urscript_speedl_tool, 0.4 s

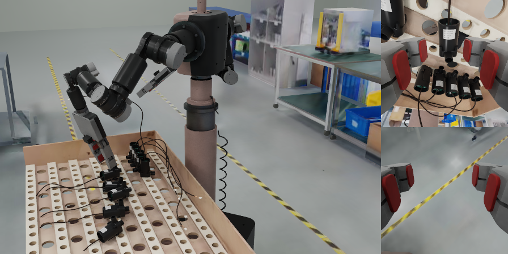R -282 703 2541, -70 65 29, 38 -1 92, 106. L -365 796 1724, 26 94 22, -66 0 75, 69. Base. Camera 896, 0 34 94, 100 0 0

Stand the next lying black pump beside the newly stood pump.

speedl(in_tool([0.000, 0.000, 0.000, 0.00, 0.00, 0.00]), a=5) # right
rq_move(0) # right
speedl(in_tool([0.013, 0.008, 0.007, 0.00, 0.00, -0.01]), a=5) # left
rq_move(93) # left
set_base([0.000, 0.000, 0.000])
